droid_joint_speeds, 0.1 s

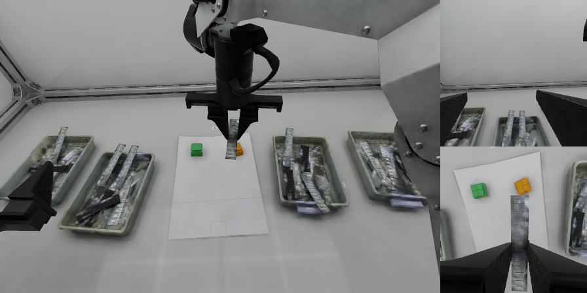R joints 35 126 121 -85 0 44, 348 -47 155, -1 0 -100, -13 -99 1, 19. L joints -2 1 1 1 1 0, 240 284 206, 100 -5 0, -5 -100 1, 88. Camera 35 -21 456, 69 0 -73, -3 -100 -3

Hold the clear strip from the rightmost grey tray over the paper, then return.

[0.05, 0.10, 0.17, -0.07, 0.00, 0.05, 0.93, 0.00, 0.00, 0.00, 0.00, 0.00, 0.00, 0.00]
